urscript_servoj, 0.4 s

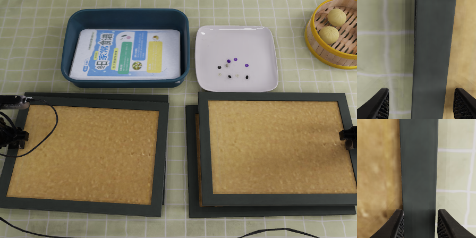R joints -29 106 -70 5 56 -32, 318 -444 46, 6 6 -100, 3 -100 -6, 26. L joints 24 100 -59 -5 48 28, 301 426 39, 10 -1 -100, 1 -100 1, 49. Camera 3 -7 866, 41 1 -91, 2 -100 0
servoj([-0.5016, 1.8541, -1.2190, 0.0923, 0.9808, -0.5512]) # right
rq_move(188) # right
servoj([0.4187, 1.7479, -1.0359, -0.0921, 0.8342, 0.4884]) # left
rq_move(127) # left

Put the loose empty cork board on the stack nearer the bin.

servoj([-0.3761, 1.7286, -1.1476, 0.1283, 1.0275, -0.4261]) # right
rq_move(255) # right
rq_move(125) # left
